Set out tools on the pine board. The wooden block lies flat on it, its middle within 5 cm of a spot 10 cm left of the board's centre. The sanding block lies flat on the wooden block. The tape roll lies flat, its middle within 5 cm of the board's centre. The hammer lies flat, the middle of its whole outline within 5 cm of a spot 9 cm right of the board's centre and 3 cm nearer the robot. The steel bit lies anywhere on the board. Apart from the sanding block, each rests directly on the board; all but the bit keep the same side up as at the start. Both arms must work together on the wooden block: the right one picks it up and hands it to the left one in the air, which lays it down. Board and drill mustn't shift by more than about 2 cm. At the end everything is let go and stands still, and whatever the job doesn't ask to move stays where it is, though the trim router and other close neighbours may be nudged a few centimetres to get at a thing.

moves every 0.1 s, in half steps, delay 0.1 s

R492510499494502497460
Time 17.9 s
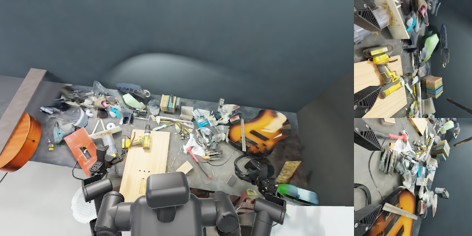C564 R599780313468559574592502539108e577744190 L407779334521557579597499475108e416769214

R484518498490502497460
R476522499488502497460
R478524500489502495460e521478494
R474522499489502495460e525476497
R474524495486500496460
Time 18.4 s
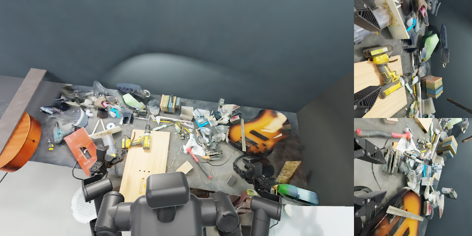C564 R596785313473567570594501535048e579742190 L407779334521557579597499475108e416769214

R480514498490500497470
R484514500492500497484
R480518500490502497493
R478522502488502497500
R475520503488502497500e526498517
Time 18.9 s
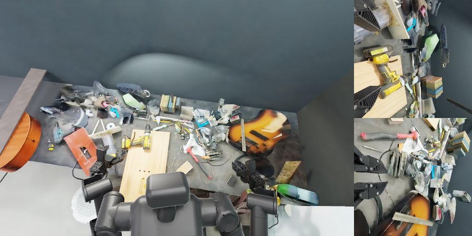C564 R592790312477574563594502533018e583741192 L407779334521557579597499475108e416769214

R476520501489502495500e526498519
R474520499489500495500
R480512502492500499500
R481512504492500499500
R482518502490502497500
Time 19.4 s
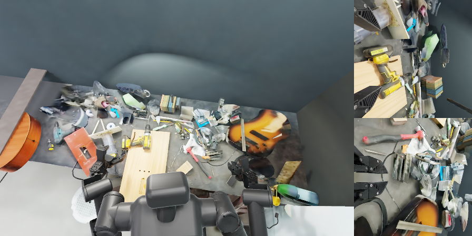C564 R588795312481580556595502530018e588743197 L407779334521557579597499475108e416769214

R473520503490502497500
R473518503490502497500
R473518503488500497500e519520542
R475518505488500497500e519520546
R485510504494500497500
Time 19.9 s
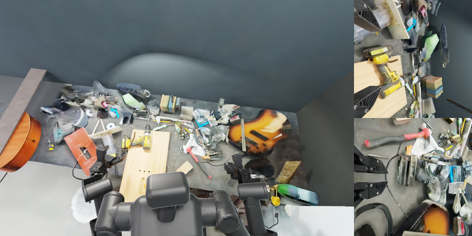C564 R582800311485587547596501528018e591748205 L407779334521557579597499475108e416769214

R483512504494502497500
R482520500488502497500
R471518505488502499500
R490518503489504495500
R490520503487504494500e547480552
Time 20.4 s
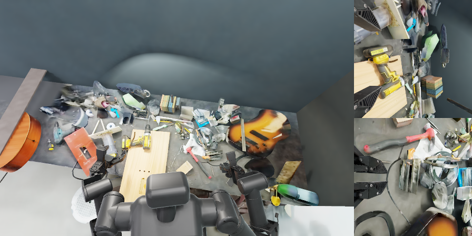C564 R577805311488591541597501526018e597749215 L407779334521557579597499475108e416769214

R486522502486504496500e536488552
R492516501490502497500
R486518500492500499500
R482520500490502497500e534472534
R478524500486502496500e547454544
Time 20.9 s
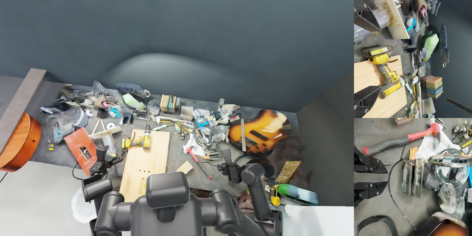C564 R573809312491594533597501523018e604746225 L407779334521557579597499475108e416769214

R485528492484502496500
R485524494486502496500
R484520496488502497500e531462544
R484518498490500497500e530462542
R494512495494498497500
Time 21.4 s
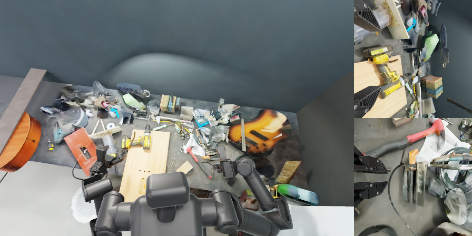C564 R569814311495597523598500521018e612738235 L407779334521557579597499475108e416769214

R492510497494500499500
R492510499494502499500
R490512501494502499500
R490512501494502499500
R492510501494500497500e503496527
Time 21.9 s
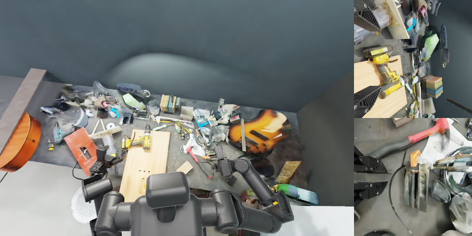C564 R567817311496598518598501519018e613736240 L407779334521557579597499475108e416769214

R494508501494500497500
R494508499
R494508499496502500500
R494508499
R494508501496502500500
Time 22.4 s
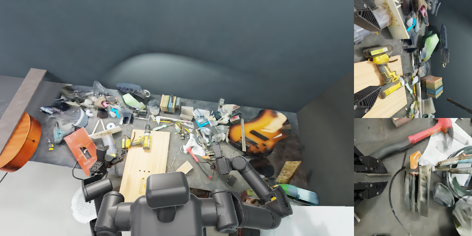C564 R565819311497599514598500519018e613737245 L407779334521557579597499475108e416769214

R492508501494502499500
R492508501
R492508501496500500500
R492508499
R492508501496500500500
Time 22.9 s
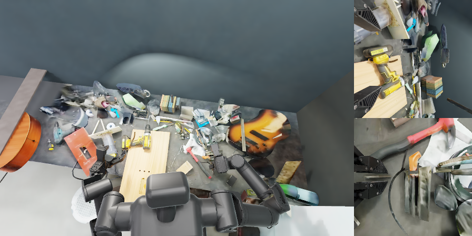C564 R564821311498599511598500518018e612738248 L407779334521557579597499475108e416769214

R492508499494502499500
R496504502
hold
hold
hold
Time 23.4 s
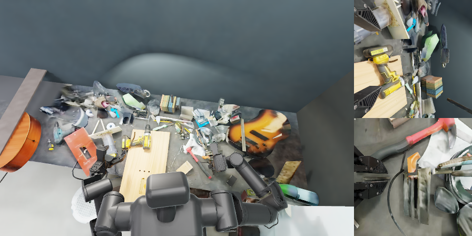C564 R563821311498600508598500517018e611740250 L407779334521557579597499475108e416769214

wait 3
R498504500
R498508500500498500500
R498510500
R498510500
R498510500500498500500
R498510498
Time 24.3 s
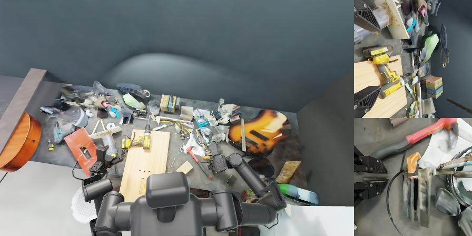C564 R563824311499600508598500519018e610741250 L407779334521557579597499475108e416769214

R498510500
R498510500500498500500
R498510498
R498508500
R498508498500498500500
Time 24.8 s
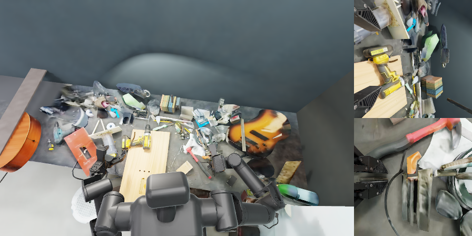C564 R563826311499600508598500520018e609742250 L407779334521557579597499475108e416769214

R498506498
R498506500
R498506500
R498506500
R500504500
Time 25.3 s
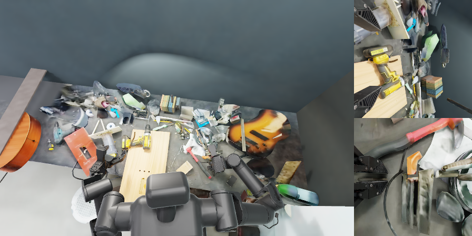C564 R562827311499600508598500520018e609743250 L407779334521557579597499475108e416769214

R500504500
R500506500
R500506500
R500506498
R500500500
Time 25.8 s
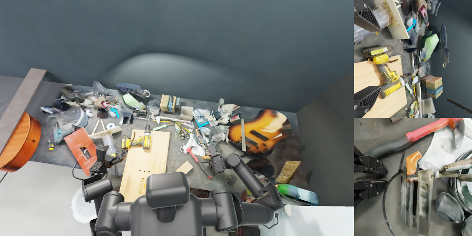C564 R562828311498600509598500521018e609744250 L407779334521557579597499475108e416769214

hold
hold
hold
R500498500
R500496500
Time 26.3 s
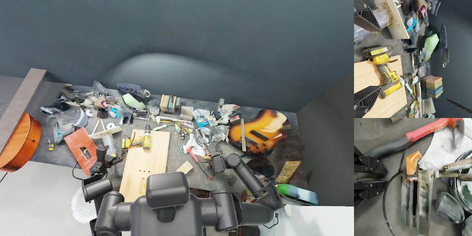C564 R562828311498600508598500520018e609744250 L407779334521557579597499475108e416769214

R500496502500500500482
R500498502502498500482
R502498500502498500489
hold
hold
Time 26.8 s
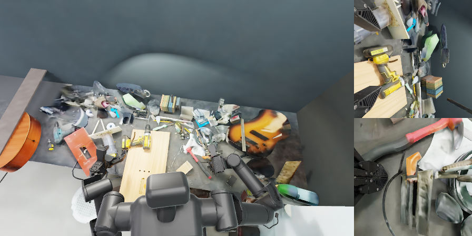C564 R562827311498600509598500521003e609742250 L407779334521557579597499475108e416769214

hold
R496460504
R491420505
R462410530502500500497
R435420545
R410428552502500504497e482496585
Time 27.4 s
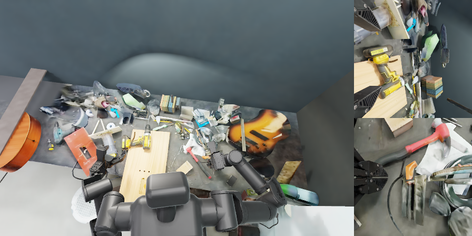C564 R556812314499600507598500520003e610738258 L407779334521557579597499475108e416769214

R405432556e478490592
R411430556504500502497
R407430554
R431444545
R452460535504498500497
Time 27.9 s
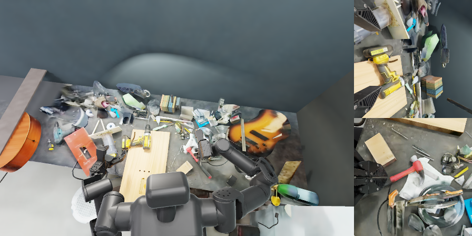C564 R534796325496600508598503518003e605735277 L407779334521557579597499475108e416769214

R476480519
R491494507
hold
hold
hold
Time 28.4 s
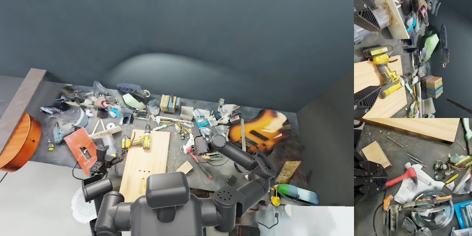C564 R531794328495600509598503519003e602732285 L407779334521557579597499475108e416769214

R489504505500500502497e495502506
R466514516497502508497e480510520
R432524533492506513497e457518539
R402534547490508515497e433520559
R377540559490506515497e411516573
R362540563492504513497e395508579
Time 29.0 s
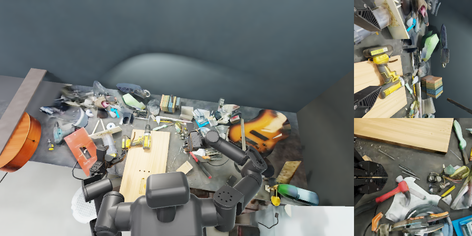C564 R512801336485599503598515513003e590734294 L407779334521557579597499475108e416769214

R358538567497504510497e385496578
R362532567502504504497e379484573
R376526567504502500497e378474563
R392516564508500499497e388468550
R416508563513502495497e403466535
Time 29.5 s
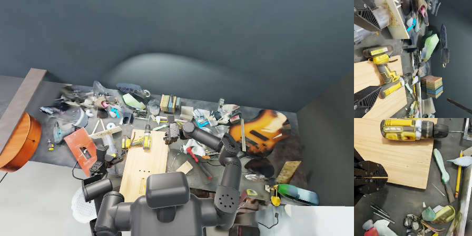C564 R479809352480598504597520510003e564732309 L407779334521557579597499475108e416769214

R440502552513500495497e425470524
R464500532508500497497e454480513
R488500515e481490506
R498500504
hold
